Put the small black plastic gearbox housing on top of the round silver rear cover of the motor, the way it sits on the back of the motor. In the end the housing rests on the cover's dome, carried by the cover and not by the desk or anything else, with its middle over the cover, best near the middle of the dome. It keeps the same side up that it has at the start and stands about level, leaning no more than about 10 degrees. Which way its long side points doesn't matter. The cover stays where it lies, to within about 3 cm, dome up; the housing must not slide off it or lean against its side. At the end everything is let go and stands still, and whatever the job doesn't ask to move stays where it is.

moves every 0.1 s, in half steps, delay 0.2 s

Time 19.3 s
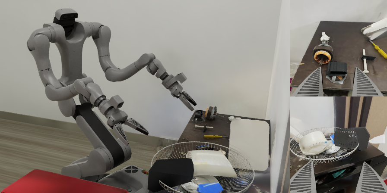C520 R492668570567544440433500426119e383646685 L574682705570567477469500405081e455647766 E500527

L490480525508500509500e585474596
L492486532510500507500e566476575
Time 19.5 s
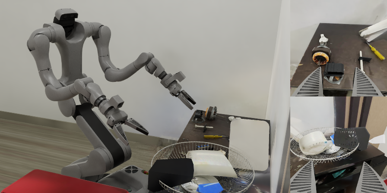C520 R492668570567544440433500426119e383646685 L573680702571566475468498405081e456648768 E500527

L497490532510500505500e547482552
L503494527507498502500e527488529
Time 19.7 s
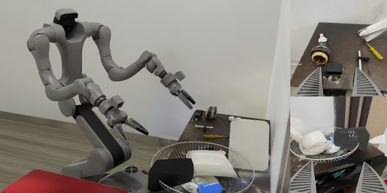C520 R492668570567544440433500426119e383646685 L572679702569568475468497405081e461646774 E500527

L506498516
hold
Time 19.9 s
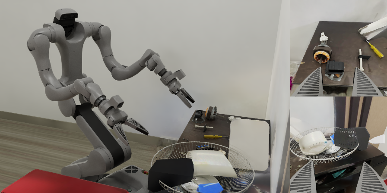C520 R492668570567544440433500426119e383646685 L571678704568570476468499405081e465645778 E500527

hold
hold
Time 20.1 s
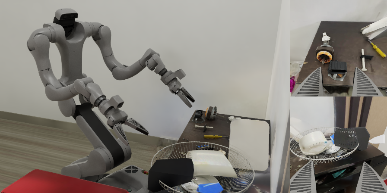C520 R492668570567544440433500426119e383646685 L572678706568570477468500405081e465644779 E500527

hold
hold
